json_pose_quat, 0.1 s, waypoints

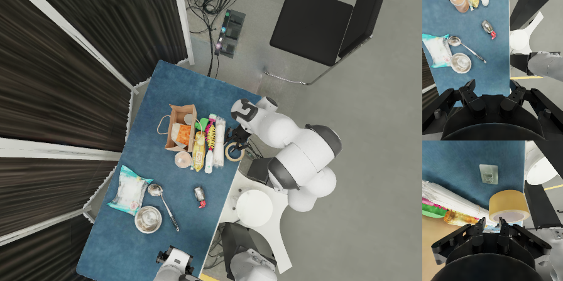R 312 -270 61, 25 72 -65, -94 33 0, 36. L 332 245 309, -1 1 -100, -100 3 1, 85. Camera 362 -160 1422, 3 -7 -100, -91 -40 0
{"right": {"position": [0.312, -0.270, 0.061], "rotation": [0.343, -0.526, 0.739, 0.245], "gripper": 0.036}, "left": {"position": [0.332, 0.245, 0.309], "rotation": [0.002, 0.698, -0.716, -0.006], "gripper": 0.085}}

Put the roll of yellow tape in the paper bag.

{"right": {"position": [0.312, -0.271, 0.052], "rotation": [0.336, -0.530, 0.740, 0.244], "gripper": 0.032}}
